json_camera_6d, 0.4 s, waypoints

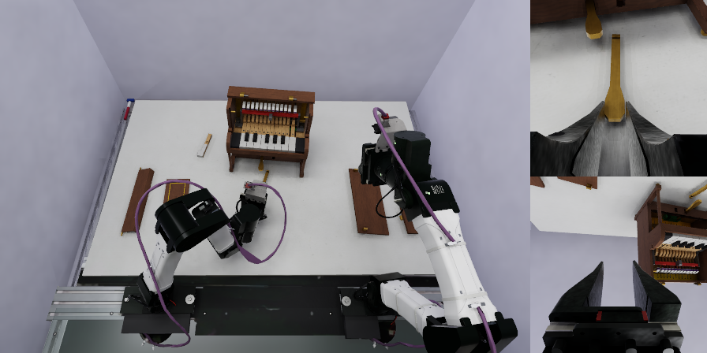R 265 -26 827, -15 -39 91, -99 14 -10, 36. L -18 57 1060, 26 -72 64, 96 25 -12, 18. Camera 971, 1 -51 -86
{"right": {"position": [0.265, -0.026, 0.827], "rotation": [0.085, 0.909, 0.409, -0.986, 0.137, -0.100], "gripper": 0.036}, "left": {"position": [-0.018, 0.057, 1.060], "rotation": [0.076, -0.648, -0.757, 0.962, 0.247, -0.115], "gripper": 0.018}}

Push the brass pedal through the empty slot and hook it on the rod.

{"right": {"position": [0.265, -0.026, 0.827], "rotation": [0.085, 0.909, 0.409, -0.986, 0.137, -0.100], "gripper": 0.036}, "left": {"position": [0.000, 0.044, 1.051], "rotation": [0.047, -0.615, -0.787, 0.947, 0.277, -0.160], "gripper": 0.000}}
